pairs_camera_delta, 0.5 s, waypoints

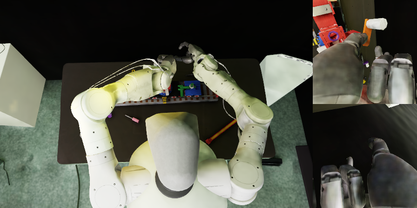R 120 -270 1277, -71 -5 70, -43 82 -38, 52, tips -37 -65 203, -34 -125 202, -15 -76 99, 4 -80 92, 22 -87 79. L 31 -187 1200, -38 -23 90, 75 -65 15, 29, tips -35 85 195, -32 121 194, -12 79 97, 5 80 91, 24 86 80. Camera 1301, -1 -32 -95

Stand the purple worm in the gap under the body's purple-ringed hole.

R: position x=+0 y=+0 z=+0 grip=+2 thumb thumb_x=+0 thumb_y=-1 thumb_z=+0 index index_x=+0 index_y=+0 index_z=+0 middle middle_x=+0 middle_y=+0 middle_z=+0 ring ring_x=+0 ring_y=+0 ring_z=+0 | L: position x=-28 y=+3 z=-44 rotation rx=-1.5 ry=+4.2 rz=-7.9 grip=+2 thumb thumb_x=+0 thumb_y=+0 thumb_z=+0 index index_x=+0 index_y=+0 index_z=+0 middle middle_x=+0 middle_y=+0 middle_z=+0
